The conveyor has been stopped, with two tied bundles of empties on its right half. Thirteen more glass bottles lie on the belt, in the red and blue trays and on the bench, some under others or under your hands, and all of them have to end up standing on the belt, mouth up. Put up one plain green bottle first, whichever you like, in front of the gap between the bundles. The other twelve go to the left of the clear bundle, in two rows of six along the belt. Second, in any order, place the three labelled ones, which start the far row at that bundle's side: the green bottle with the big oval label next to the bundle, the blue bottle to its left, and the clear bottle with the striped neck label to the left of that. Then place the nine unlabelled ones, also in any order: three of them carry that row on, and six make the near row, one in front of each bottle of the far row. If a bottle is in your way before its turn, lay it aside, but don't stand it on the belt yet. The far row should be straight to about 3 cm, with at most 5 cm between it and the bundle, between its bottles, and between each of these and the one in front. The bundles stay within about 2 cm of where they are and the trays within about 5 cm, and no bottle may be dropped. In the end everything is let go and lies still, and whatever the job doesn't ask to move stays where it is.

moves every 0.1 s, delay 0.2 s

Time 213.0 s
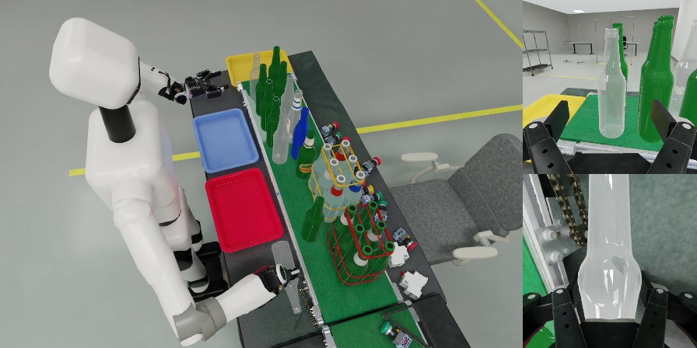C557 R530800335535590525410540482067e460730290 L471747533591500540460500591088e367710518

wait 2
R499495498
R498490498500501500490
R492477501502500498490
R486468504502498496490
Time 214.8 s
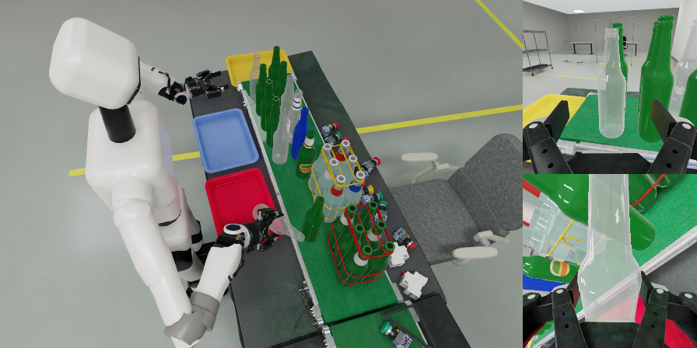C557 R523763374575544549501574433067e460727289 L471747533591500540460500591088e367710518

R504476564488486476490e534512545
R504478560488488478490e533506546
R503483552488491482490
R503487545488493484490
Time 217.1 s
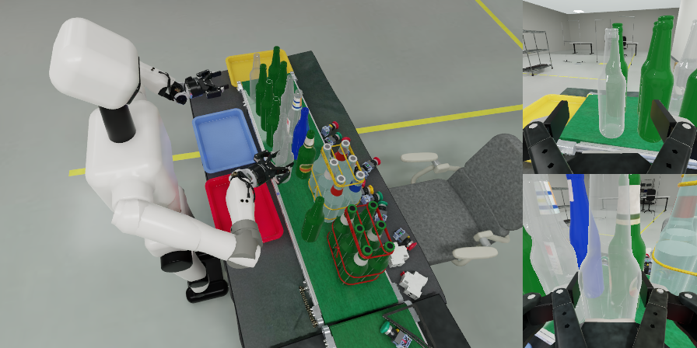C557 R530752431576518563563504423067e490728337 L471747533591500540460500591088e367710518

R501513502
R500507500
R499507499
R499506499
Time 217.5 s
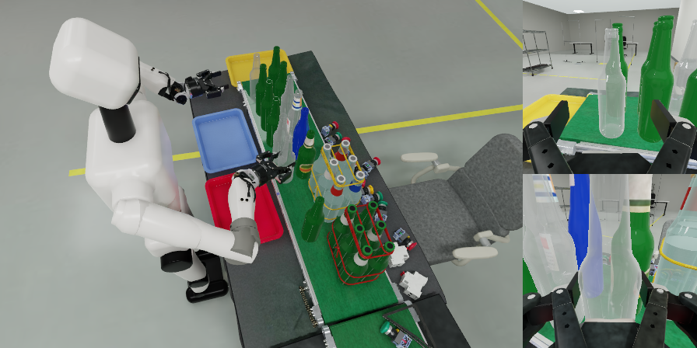C557 R533757435577516562563499422067e489732341 L471747533591500540460500591088e367710518

R499506499
R499506499
R499506499
R499506499
R499506499
R499506499499500501514
R499506499499500501514
R499506499499500502513
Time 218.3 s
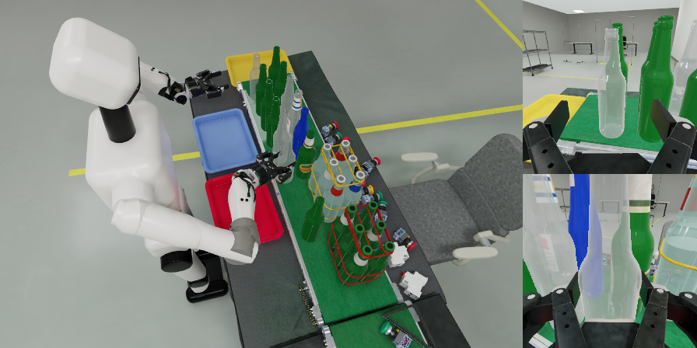C557 R533757435577516562563500422067e488732341 L471747533591500540460500591088e367710518

R499503500
hold
hold
hold
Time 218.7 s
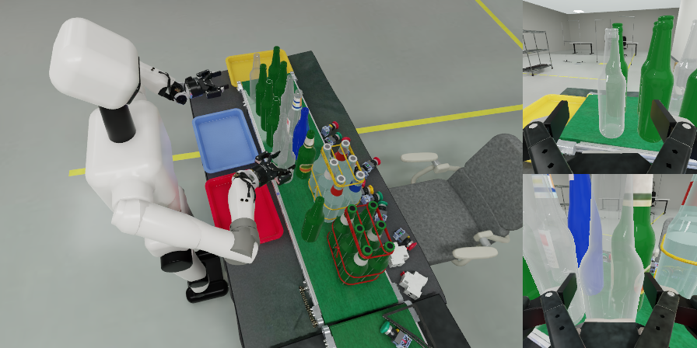C557 R533759435576517562563500423080e488732341 L471747533591500540460500591088e367710518

R496501496
R492501493
R484499486
R479496482
R478494480500500500509
R479493479500500500509
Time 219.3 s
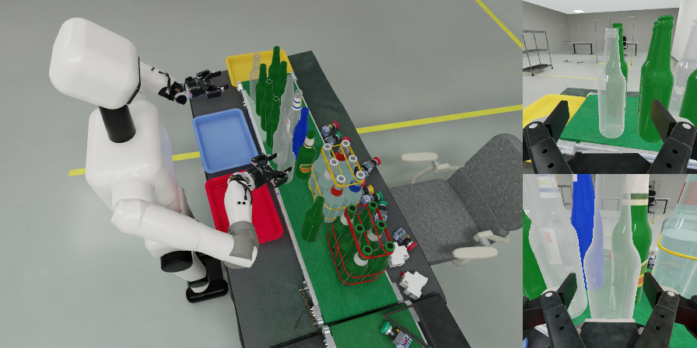C557 R529759432576518562563500422080e488733338 L471747533591500540460500591088e367710518

R477494476500502501506
R475493476499503501500e466531479
R476491480
R479488483
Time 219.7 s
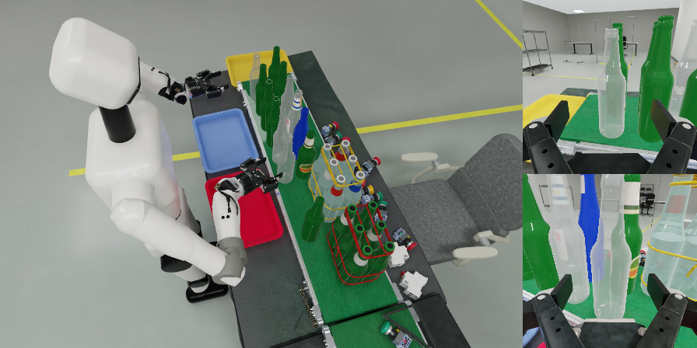C557 R518754423577517562563498422088e479742328 L471747533591500540460500591088e367710518

R488487489501499500500
R494491494502498500500
R499495497e492505496
R500498499e492506499
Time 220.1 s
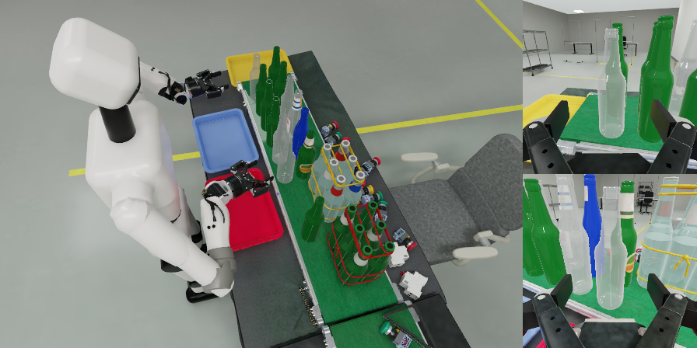C557 R511750418577518562563499422088e472747323 L471747533591500540460500591088e367710518

hold
hold
hold
hold
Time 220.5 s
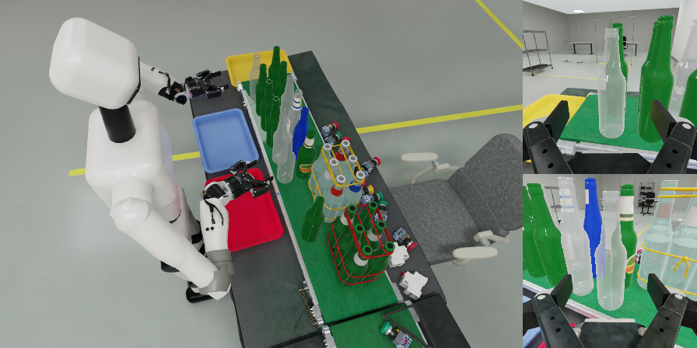C557 R511749417576517562563500423088e470748322 L471747533591500540460500591088e367710518

hold
hold
hold
hold
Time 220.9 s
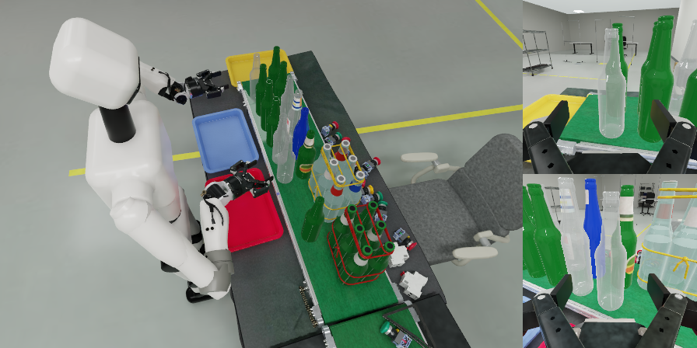C557 R511749417576517562563500423088e470748322 L471747533591500540460500591088e367710518

hold
hold
hold
hold
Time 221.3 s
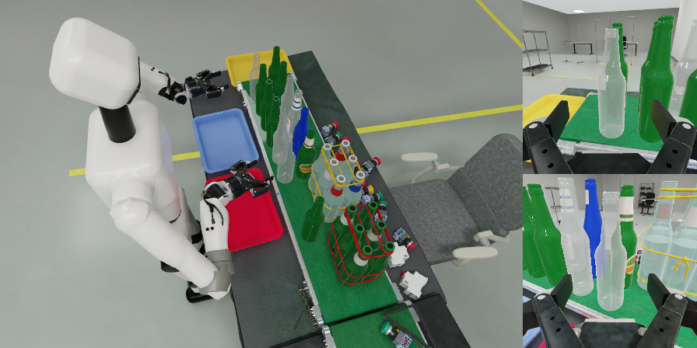C557 R511749417576517562563500423088e470748322 L471747533591500540460500591088e367710518

hold
hold
hold
hold
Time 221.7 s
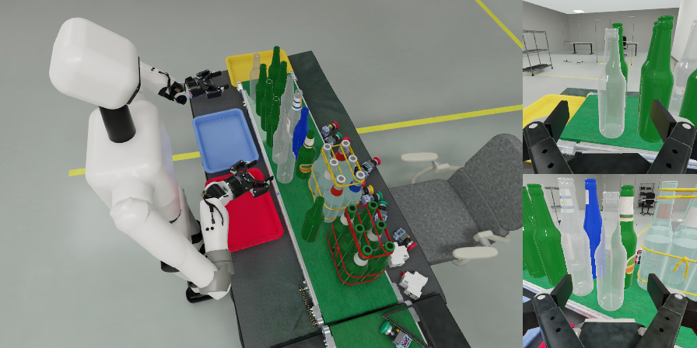C557 R511749417576517562563500423088e470748322 L471747533591500540460500591088e367710518

done
